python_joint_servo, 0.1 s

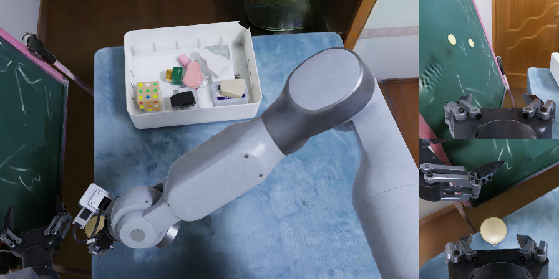R joints -153 -78 93 98 127 -19 41, 449 122 53, 35 29 -89, 65 -76 0, 80. L joints 77 -74 -30 -115 -14 25 -1, 535 219 132, 94 -13 -30, -14 -99 0, 90. Camera 127 22 1016, 39 -19 -90, -44 -90 0
right.servo_j([-2.679, -1.353, 1.622, 1.719, 2.224, -0.330, 0.720])
right.gripper.move(0.080)
left.servo_j([1.340, -1.292, -0.515, -2.008, -0.253, 0.444, -0.023])
left.gripper.move(0.090)

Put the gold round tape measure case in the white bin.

right.servo_j([-2.692, -1.362, 1.616, 1.697, 2.211, -0.328, 0.708])
right.gripper.move(0.081)
